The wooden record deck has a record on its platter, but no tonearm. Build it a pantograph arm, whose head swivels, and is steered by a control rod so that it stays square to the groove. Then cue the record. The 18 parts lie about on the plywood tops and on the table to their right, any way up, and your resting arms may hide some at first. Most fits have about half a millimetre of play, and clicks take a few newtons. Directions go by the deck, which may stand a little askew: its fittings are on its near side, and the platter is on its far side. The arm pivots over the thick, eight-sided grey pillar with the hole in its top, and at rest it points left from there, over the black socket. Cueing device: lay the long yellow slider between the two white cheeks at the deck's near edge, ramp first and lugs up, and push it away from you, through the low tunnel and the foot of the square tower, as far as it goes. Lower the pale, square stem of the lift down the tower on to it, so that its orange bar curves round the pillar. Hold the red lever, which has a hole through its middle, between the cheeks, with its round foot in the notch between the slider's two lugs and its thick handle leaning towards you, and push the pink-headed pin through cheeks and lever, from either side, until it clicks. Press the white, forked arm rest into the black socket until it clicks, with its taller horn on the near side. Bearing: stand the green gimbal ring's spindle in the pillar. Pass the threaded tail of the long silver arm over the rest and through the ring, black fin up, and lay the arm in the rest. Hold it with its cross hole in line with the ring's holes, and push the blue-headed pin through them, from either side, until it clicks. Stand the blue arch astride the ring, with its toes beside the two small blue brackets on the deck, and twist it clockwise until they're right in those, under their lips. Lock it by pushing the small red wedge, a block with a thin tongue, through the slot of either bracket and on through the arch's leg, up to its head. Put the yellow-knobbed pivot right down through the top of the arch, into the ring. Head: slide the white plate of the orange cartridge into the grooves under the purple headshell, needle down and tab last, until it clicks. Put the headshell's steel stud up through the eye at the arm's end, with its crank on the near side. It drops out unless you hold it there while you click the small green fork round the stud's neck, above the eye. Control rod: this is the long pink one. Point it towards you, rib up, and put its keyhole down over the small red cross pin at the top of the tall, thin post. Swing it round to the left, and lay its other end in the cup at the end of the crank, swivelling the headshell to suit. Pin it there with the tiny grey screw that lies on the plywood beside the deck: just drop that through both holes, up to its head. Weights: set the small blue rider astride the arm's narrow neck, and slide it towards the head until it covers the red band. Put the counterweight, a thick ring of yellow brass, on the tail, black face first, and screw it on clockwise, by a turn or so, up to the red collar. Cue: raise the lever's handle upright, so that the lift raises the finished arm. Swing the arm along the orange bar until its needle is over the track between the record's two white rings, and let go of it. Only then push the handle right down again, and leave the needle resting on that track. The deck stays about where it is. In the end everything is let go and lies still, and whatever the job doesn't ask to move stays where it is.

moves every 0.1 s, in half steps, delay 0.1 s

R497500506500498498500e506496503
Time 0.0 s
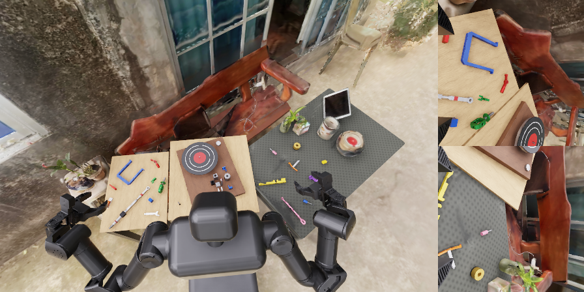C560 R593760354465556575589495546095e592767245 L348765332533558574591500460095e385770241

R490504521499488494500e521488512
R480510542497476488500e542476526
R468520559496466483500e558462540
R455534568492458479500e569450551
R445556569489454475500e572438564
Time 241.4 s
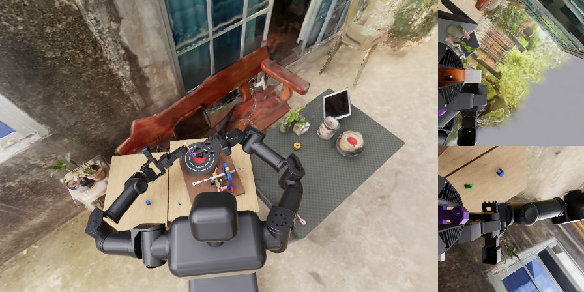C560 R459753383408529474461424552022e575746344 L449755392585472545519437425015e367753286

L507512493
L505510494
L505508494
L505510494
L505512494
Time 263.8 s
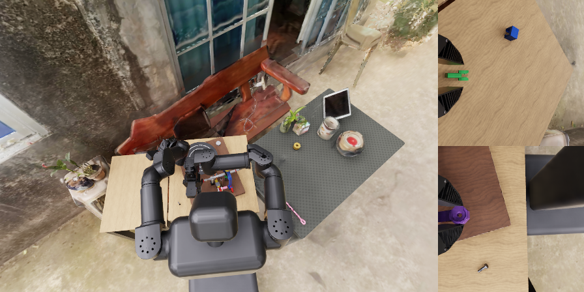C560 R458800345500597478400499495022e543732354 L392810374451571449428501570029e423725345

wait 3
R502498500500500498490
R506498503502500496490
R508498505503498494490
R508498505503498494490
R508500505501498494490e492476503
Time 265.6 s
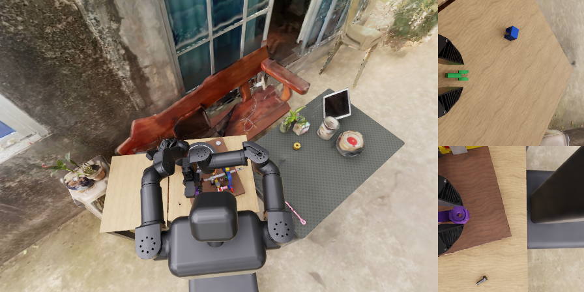C560 R461799345510597479401509492022e539724355 L392810374451571449428501570029e423725345

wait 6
R500496502
R500490502
R500486502
R500484502
R500484500
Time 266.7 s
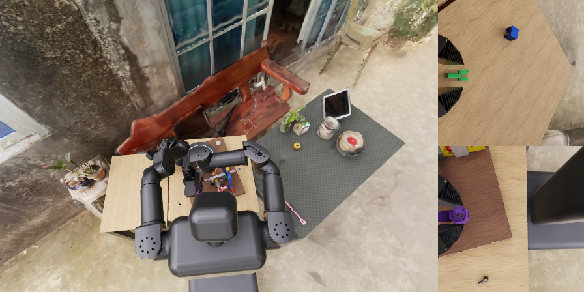C560 R461797346511597479401509492022e539723355 L392810374451571449428501570029e423725345

R500484500e496478502
R500484500500498498490e496476502
R502486502
R500488500
R500486500
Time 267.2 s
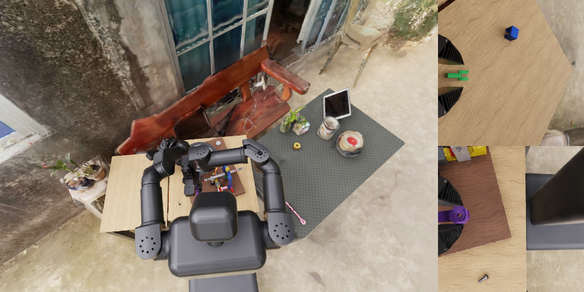C560 R461794346511597479401510491022e539719355 L392810374451571449428501570029e423725345

R500490500
R500496500
hold
hold
R500500500508500501504
R500504500514500501500
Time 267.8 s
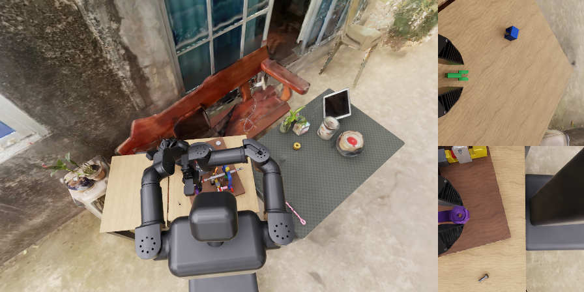C560 R461793346512597480401510491022e539718355 L392810374451571449428501570029e423725345

R500504500512500501500
R500506500512500501500
R500506502516500502500
R500504498512500501500
R502502500510496503500
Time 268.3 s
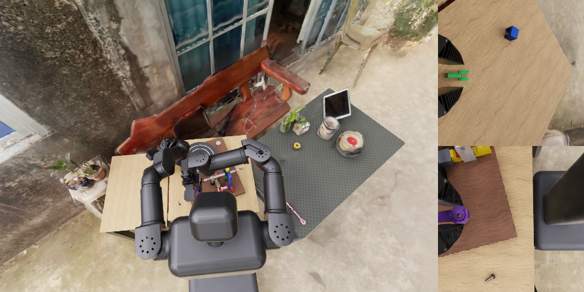C560 R461794346510599492401510493022e540716356 L392810374451571449428501570029e423725345

R502500502512494505500
R502500502514494505500
R502500502514494505500
R502500502512494505500
R502500502512494503500
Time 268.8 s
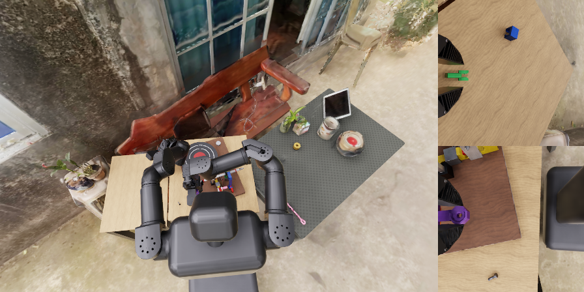C560 R461793346505600503401506488022e542714356 L392810374451571449428501570029e423725345

R502500502514492503500
R502500502514492505500e512508501
R502500502508496505500e512512501
hold
hold
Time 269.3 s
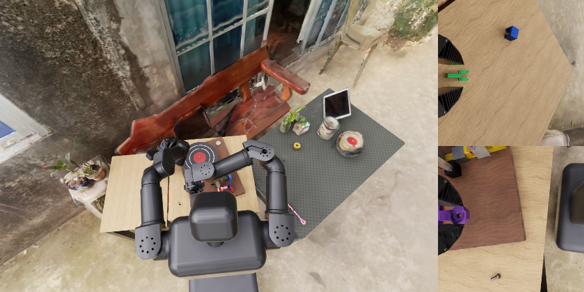C560 R461793346502599511401504484022e543713356 L392810374451571449428501570029e423725345

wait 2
R500500502506498503500
R502500502510494505500
R502500498512492505500
R502498500512494505500
R502500498512492505500e510510501
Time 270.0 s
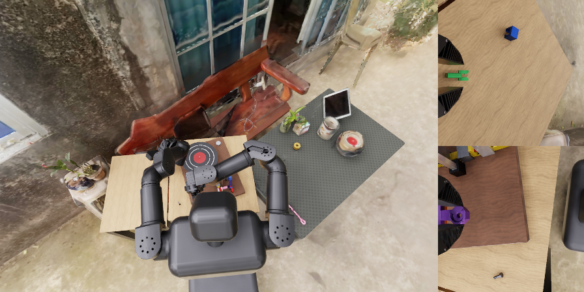C560 R461793347498598518402501481022e545713356 L392810374451571449428501570029e423725345

R502500500514492505500e510512501
R502502496512494505500
R502500496512492505500
R502500498506496503500
hold
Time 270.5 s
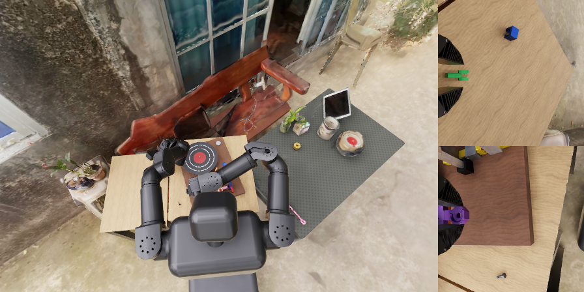C560 R462793347492596528403499475022e547714356 L392810374451571449428501570029e423725345

hold
hold
R498494500486508497490
R496488498473516491490
R494488503483512494490
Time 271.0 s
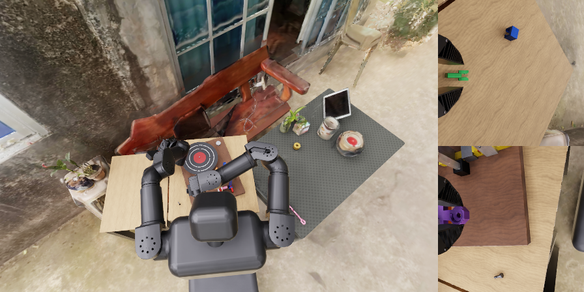C560 R462792346495598522402499479022e547714356 L392810374451571449428501570029e423725345

R496498504
hold
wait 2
L500512500
L502524502502500496500
L504532500503500494500
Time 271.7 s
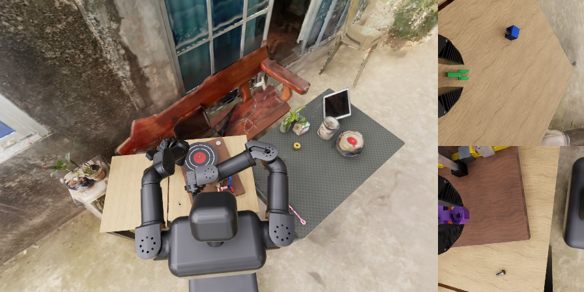C560 R461791347497598517402500482022e546714356 L392811374452571449428501569029e423726345

L504524500
L499520494
L493518491
L491518487e502504500
L493516489e504502500
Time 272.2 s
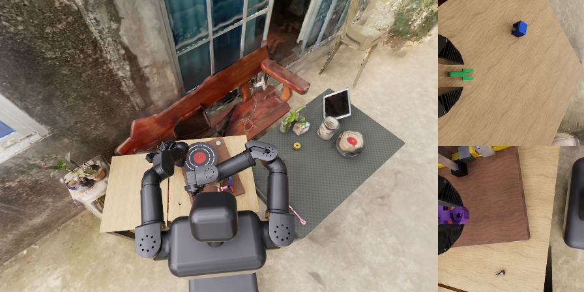C560 R461791347497598517402500482022e546714356 L391817373454573450428502569029e422729345

L492508497
L494506497
L496506496500500500472
L500504496500498500472
L502502498500500500480
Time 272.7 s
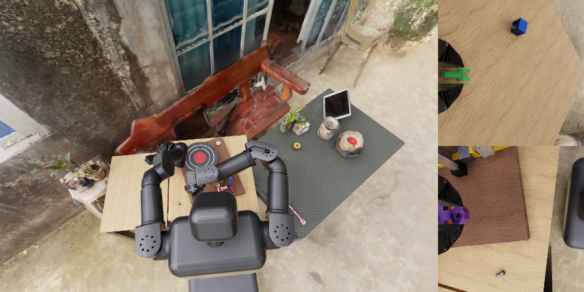C560 R461791347497598517402500482022e546714356 L390818372453573450428501569014e422729345

L502502498500500500494
L502502498500500500494
L502500500500500500494
L502488500
L500478500
L500474502
L500474502
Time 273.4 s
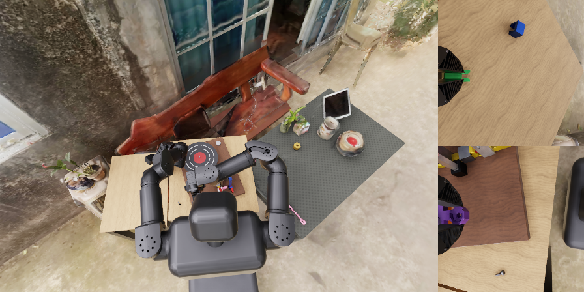C560 R461791347497598517402500482022e546714356 L390816372453573450428502569007e422728345

L500472500
L498474500
L498484500
L500494500
hold
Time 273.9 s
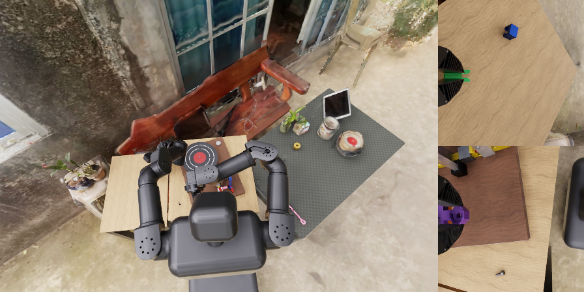C560 R461791347497598517402500482022e546714356 L390812372453573450428502569008e420723345

hold
Le498498500
L498498498502496498494e494494499
L496498496505492494494e488486499
L496494496507490493494e484478498
L498492496509488491494e480474496
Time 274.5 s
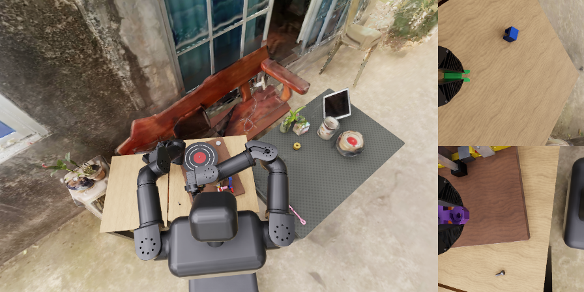C560 R461791347497598517402500482022e546714356 L389811370458575449424502565008e418720345

L503490494511484489494e474470495
L507488495511480487494e471466493
L513486495514480485494e469462491
L517484496516478484494e465458486
L522478496516476482494e463456484
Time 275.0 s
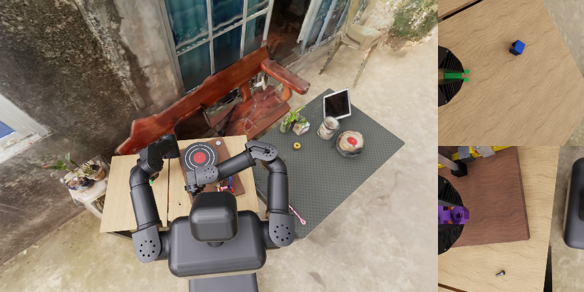C560 R461791347497598517402500482022e546714356 L392809368477585452414506551008e411713343

L528474499516476482494e464456482
L536470502516476482494e464458480
L544466504516476482494e464460478
L548460507514478479494e464460476
L549456511514478479494e466462474
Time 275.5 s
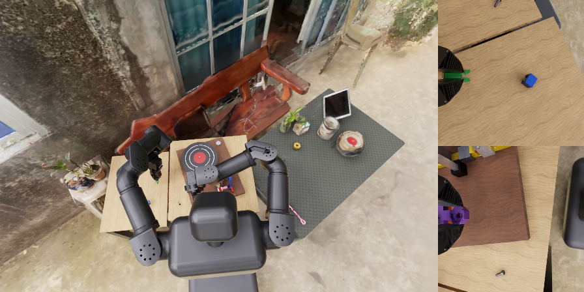C560 R461791347497598517402500482022e546714356 L402802367503592461407517533008e402702337

L551452513514480481494e467464472
L551448513514482481494e469466473
L551446511512482481494e471468471
L545446513512484483494e473474473
L541450512510488485494e476478475
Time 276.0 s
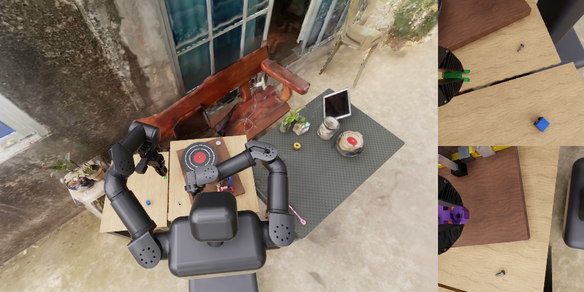C560 R461791347497598517402500482022e546714356 L414791370522593472406528519008e395695332

L535454510507490487494e482482480
L529460507505492488494e486486484
L519470506505494492494e489490487
L512482503e493492491
L504492502e498496496
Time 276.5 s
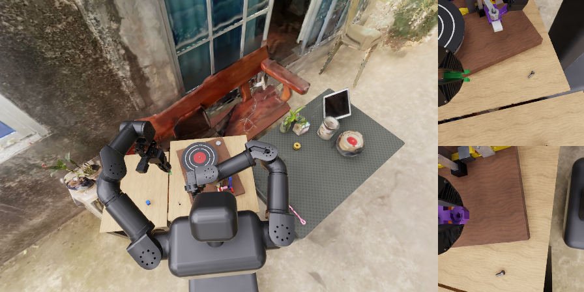C560 R461791347497598517402500482022e546714356 L421782371533592479408537514008e391692327

L502496502
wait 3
L504498500e498500498
L508502503502498498494e498502500
L516506506e500502502
L519510506500496500494e502506504
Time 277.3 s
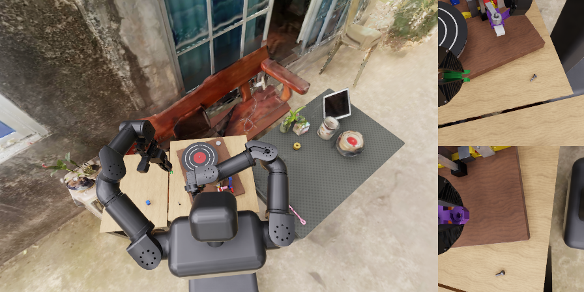C560 R461791347497598517402500482022e546714356 L423781372535592481408537513008e390692327

L527512509500494500494e503508506
L531516513502492498494e501510506
L535516514502490498494e501510506
L537518512498488500494e503512508
L537518512496486502494e505514511
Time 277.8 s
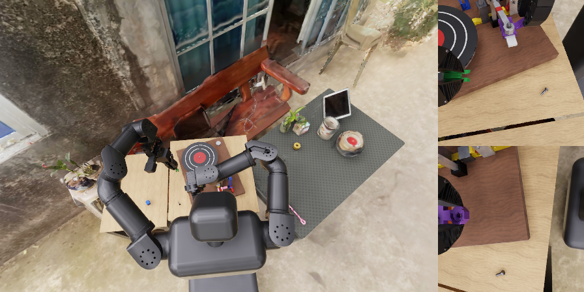C560 R461791347497598517402500482022e546714356 L432784376537592485408538506008e391694328

L539518514496482502494e503514508
L537516514494480501494e501514506
L533516507490480503494e503516508
L530516505487478505494e505516509
L524514502485476507494e503514508
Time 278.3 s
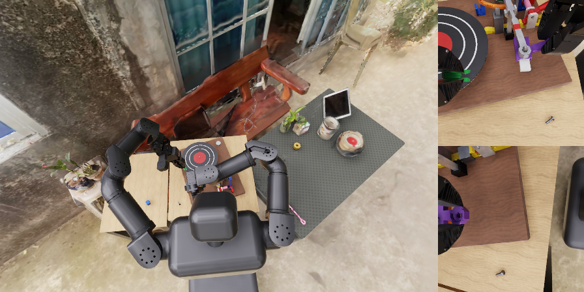C560 R461791347497598517402500482022e546714356 L441786379538591486408537489008e392697331

L521512494479476508494e503516508
L519510490475478508494e505518511
L516510484473478507494e505518509
L512508481471480507494e503516506
L509504473469482507494e503516506
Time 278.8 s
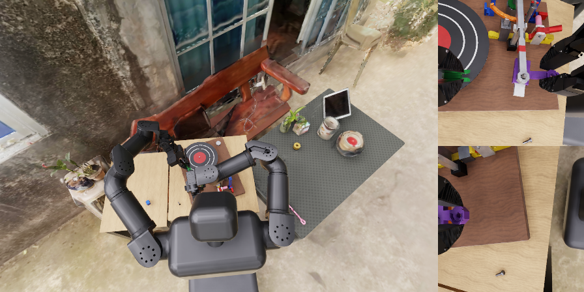C560 R461791347497598517402500482022e546714356 L447787377536589474411525462008e393701333

L507502471469484507494e503516506
L505498466467486505494e503514506
L505496466468488503494e505514507
L503496468469492505494e503514506
L503492470472494503494e504512504
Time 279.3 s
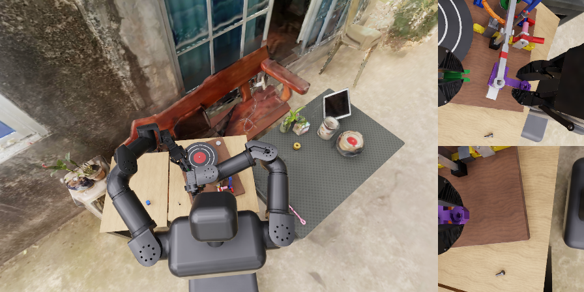C560 R461791347497598517402500482022e546714356 L448785371537582457416510447008e394704334

L507490475476494502494e502510504
L502494480482496502494e502508502
L502496482486498501494e500506502
L501498488490500499494e500504502
L501500492e500504500
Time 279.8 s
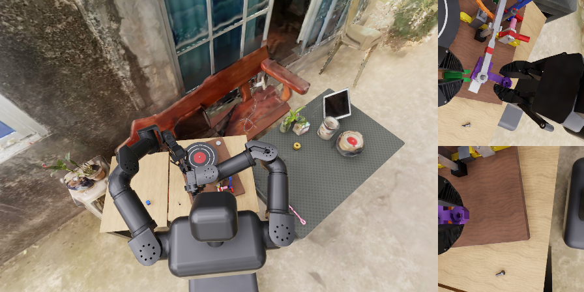C560 R461791347497598517402500482022e546714356 L449782366538574445418500443008e395706335

L498504496
L498502498
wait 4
L503506494
L505510490
L505510488
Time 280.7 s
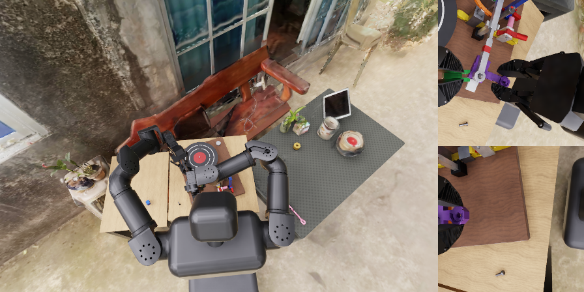C560 R461791347497598517402500482022e546714356 L450783365538573443417499444008e395706335

L503508490
L503508492
L502504496
L502504496
L503504494
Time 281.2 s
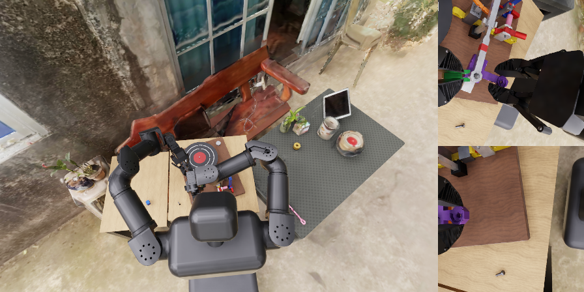C560 R461791347497598517402500482022e546714356 L451785363538573443417499444008e395706335

L503504492
L503504494
L502504496
L502504496
L503504494
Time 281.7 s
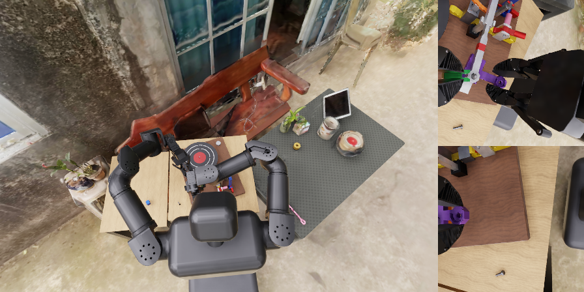C560 R461791347497598517402500482022e546714356 L452786362538573443417499444008e395706335

L503504494
L500504496
L500504496
L500506496
L500506496
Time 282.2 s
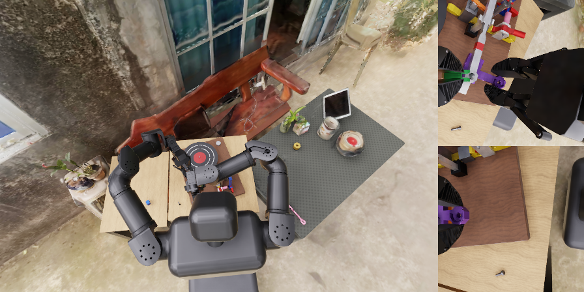C560 R461791347497598517402500482022e546714356 L452787361538573443417499444008e395706335

L500508496
L500506498
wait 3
L500502496
L503502492
L503500492
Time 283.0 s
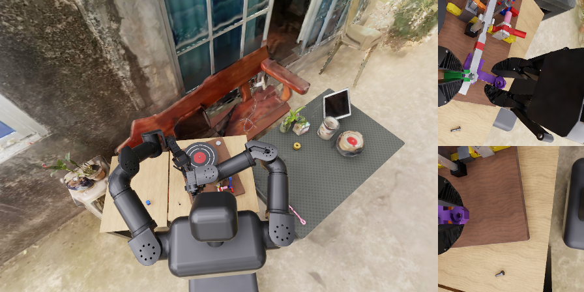C560 R461792346497599517402500482022e546714356 L453788360538573443417499444008e395706335

L501500492
L501500494
L500500496
L502500496
L503500494
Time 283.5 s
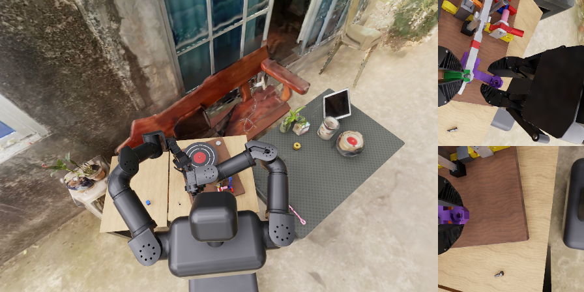C560 R461792346497599517402500482022e546715356 L454788359538573443417499444008e394705334

L503498494
L503498492
L503500492
L502500496
hold
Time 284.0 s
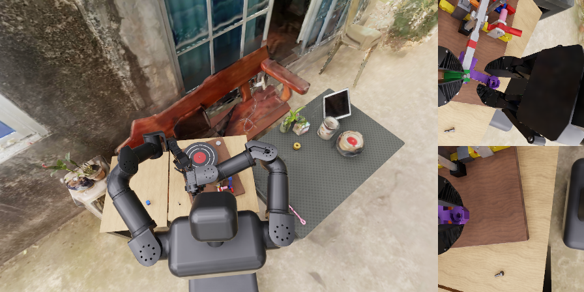C560 R461792347497599517402500482022e546715356 L454788358538573443418499443008e394704334

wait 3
L500500498502500500515
L500500498502500500515
L500500498500500500513
L498498504500500502506
L498498504
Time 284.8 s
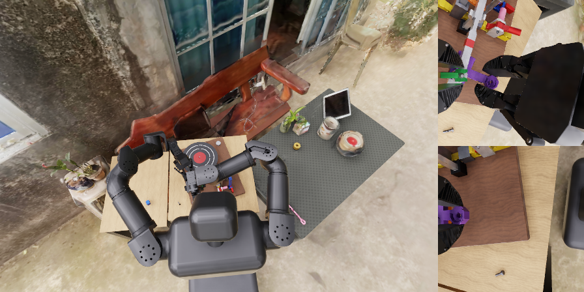C560 R461791347497598517402500482022e546714356 L455788357538573443417499444022e394704334

L500498504
L500498504
L498498504
L495488506
L495476510
L493472511
L493472511
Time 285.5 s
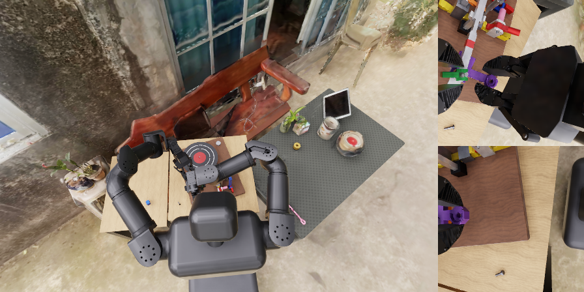C560 R461791347497598517402500482022e546714356 L454785358537573443417498444022e394703334

L495470512
L495470514
L495470514
L497476510
L499486506
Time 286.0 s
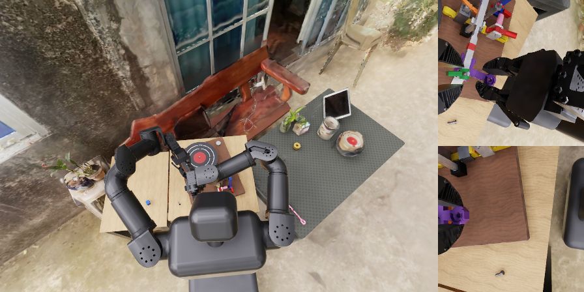C560 R461792347497599517402500482022e546714356 L452779360537573443417498444022e394700333

L500494504
hold
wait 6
R498500500500508500490
R496500500502516500490
R495502493500516500490
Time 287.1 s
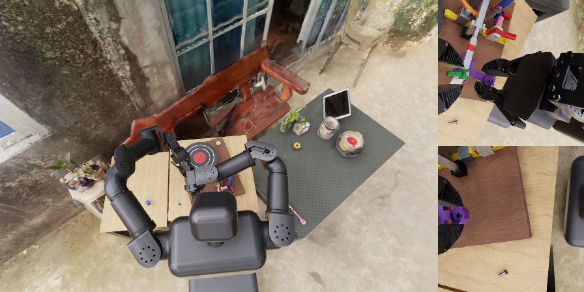C560 R461791347497598518401500486022e545715356 L452778361537574443417499444022e394700332

R497502492500512500490
R497502494500512500490
R497502494500514500490
R496502496498516500490
R496502496498514500490
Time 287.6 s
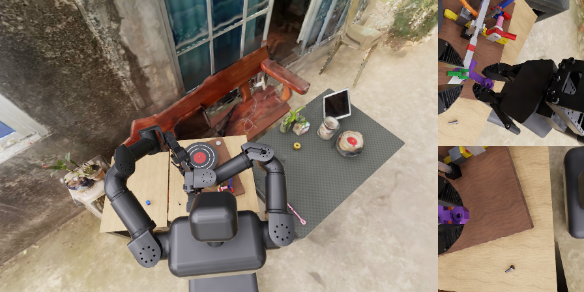C560 R460792347499598518400499500022e542716356 L452778361537574443417499444022e393700332

R496502496500514498490
R494502495500516498490
R494502495500516500490
R496502498498514500490
R498502496498508500490
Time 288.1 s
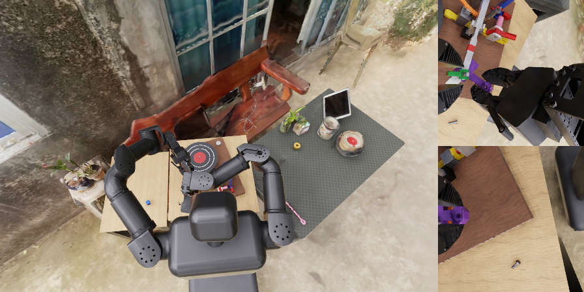C560 R458792346502598518401500514022e539717355 L452778361537574443417499444022e393700332

Re494492499
Re496492500
hold
hold
hold
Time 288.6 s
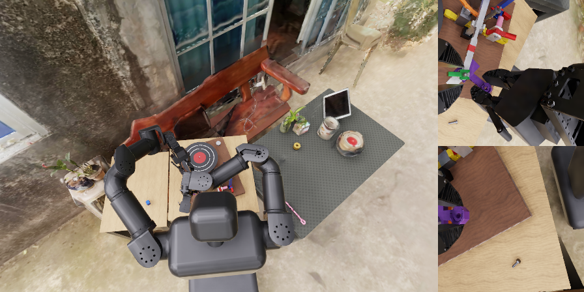C560 R458792346503598517401500517022e538716355 L452778361537574443417499444022e393700332

R500500498500500500515
R500500498500500500515
R500500500500498500513
R500500500500498500506
hold
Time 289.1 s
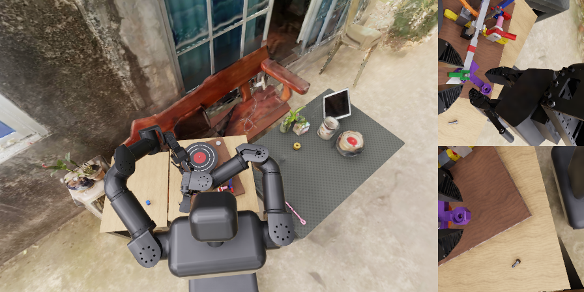C560 R458792346503598517401500516035e538716355 L452778361537574443417499444022e393700332

hold
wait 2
R500488498
R500476498
R498468498
R498468498
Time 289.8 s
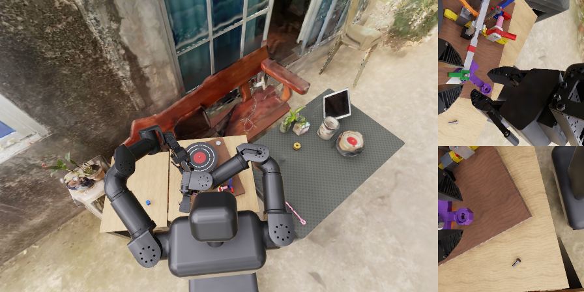C560 R458789346503598517401500516036e538715355 L452778361537574443417499444022e393700332

R498468496
R498470496e496466498
R498482498e496472498
R498492502
hold
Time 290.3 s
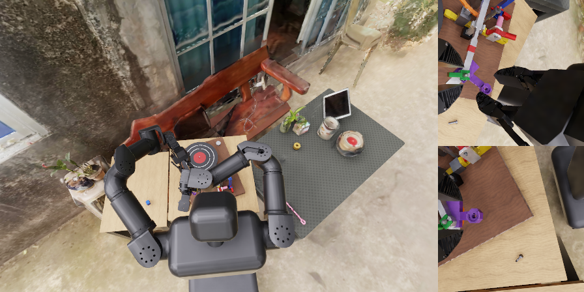C560 R458783345503598517401500516036e539710355 L452778361537574443417499444022e393700332

hold
R504498496e506500501
R521488496494502503500e530504503
R542476498487506507500e566510505
R561464498485506511500e596518502
R575456494482506514500e617522494
